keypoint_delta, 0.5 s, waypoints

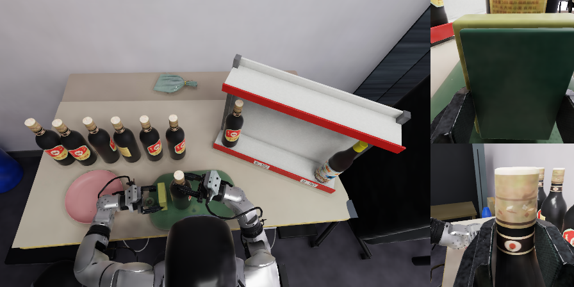R -51 642 239, -96 -18 21, 21 1 98, 27. L -115 791 232, 98 8 18, 18 -1 -98, 56. Camera 855, 7 87 49, 100 -8 0

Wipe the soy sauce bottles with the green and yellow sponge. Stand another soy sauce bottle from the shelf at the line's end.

R500504500505505527493505473 L521367503494470535511469456
